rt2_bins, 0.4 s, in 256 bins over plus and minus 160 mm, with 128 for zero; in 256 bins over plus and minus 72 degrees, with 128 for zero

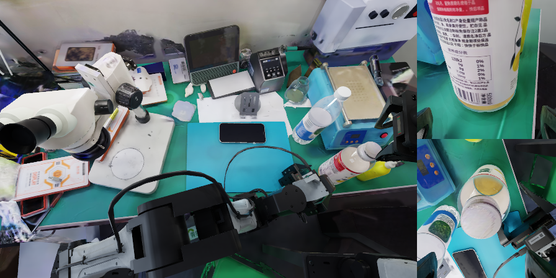R 256 -310 226, 4 2 -100, -97 26 -3, 70. L 218 -264 29, 46 -86 -23, -88 -47 -1, 86. Camera 78 31 596, 42 2 -91, 4 -100 -1

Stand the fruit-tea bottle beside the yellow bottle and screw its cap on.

0 128 128 128 128 128 128 71 124 136 132 128 128 128 33
